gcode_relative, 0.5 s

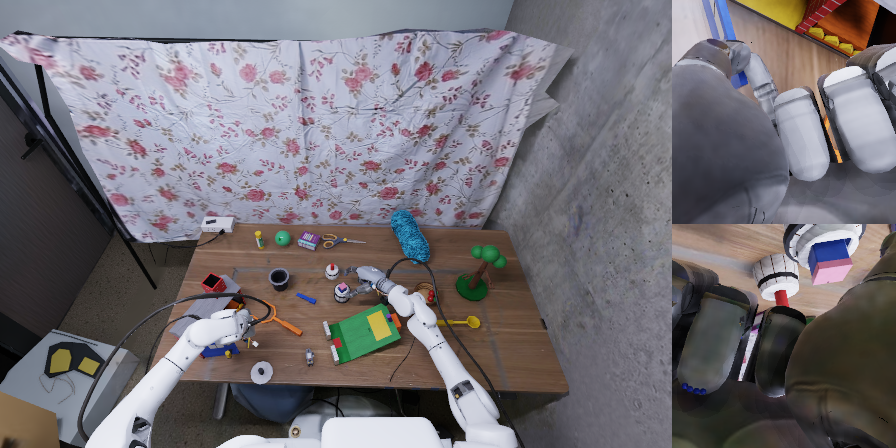R 626 7 95, 1 52 -85, -100 -1 -2, 80, tips -68 -123 231, -67 -218 231, -26 -143 131, -7 -150 124, 12 -154 121. L 399 426 128, 4 79 -61, 77 -42 -48, 0, tips -46 161 219, -48 166 221, -20 146 129, -1 149 124, 18 153 119. Camera -65 66 1251, 66 -1 -75, 0 -100 0

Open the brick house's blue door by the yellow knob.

T1 G91 G1 X0.0 Y0.0 Z0.0 A0.0 B0.0 C0.0 S82.3
T2 G91 G1 X-51.5 Y11.5 Z-0.3 A0.0 B0.2 C0.1 S0.0
